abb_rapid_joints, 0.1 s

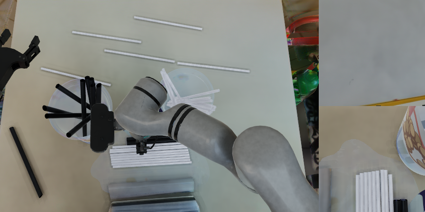R joints 98 122 -146 -26 -87 -68 140, 327 70 16, -1 7 -100, 100 5 0, 20. L joints -12 -118 50 86 112 55 -121, 517 326 203, 93 -26 -26, -27 -96 1, 64. Camera 167 23 849, 29 0 -96, -1 -100 0
T_ROB_R: MoveAbsJ [98.1,121.7,-146.0,-25.9,-86.6,-68.1,140.3], vmax, fine, tool0;
T_ROB_R: g_MoveTo 20.4;
T_ROB_L: MoveAbsJ [-11.8,-117.6,50.3,86.2,111.7,55.0,-121.2], vmax, fine, tool0;
T_ROB_L: g_MoveTo 64.2;

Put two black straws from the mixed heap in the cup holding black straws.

T_ROB_R: MoveAbsJ [99.7,121.0,-152.0,-25.6,-81.9,-68.9,140.8], vmax, fine, tool0;
T_ROB_R: g_MoveTo 20.3;
